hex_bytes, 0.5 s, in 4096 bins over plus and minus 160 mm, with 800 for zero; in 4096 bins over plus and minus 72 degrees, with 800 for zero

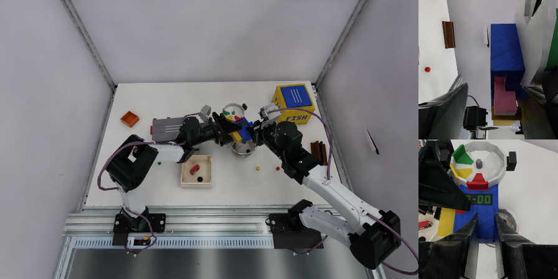R 140 707 472, -49 23 84, 87 2 50, 16. L 93 754 484, 92 3 39, 3 -100 1, 59. Camera 966, -2 86 51, 100 2 0

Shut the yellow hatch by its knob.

8017E67FB8097F47FFFFF7DE7FA8098037F38064B0
